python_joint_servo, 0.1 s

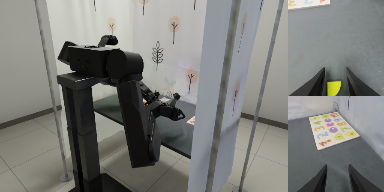R joints 13 25 21 -125 -1 -53 48, 332 -300 114, 82 -34 -45, -39 -92 0, 38. L joints 56 -17 -81 61 39 -44 -14, 461 -49 25, -1 -75 -67, -99 7 -7, 37. Camera -559 -776 589, 72 60 -34, 64 -77 0
right.servo_j([0.220, 0.441, 0.368, -2.190, -0.023, -0.918, 0.840])
right.gripper.move(0.038)
left.servo_j([0.981, -0.298, -1.409, 1.062, 0.675, -0.775, -0.243])
left.gripper.move(0.037)

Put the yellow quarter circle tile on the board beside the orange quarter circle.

left.servo_j([0.985, -0.303, -1.415, 1.055, 0.728, -0.768, -0.337])
left.gripper.move(0.038)
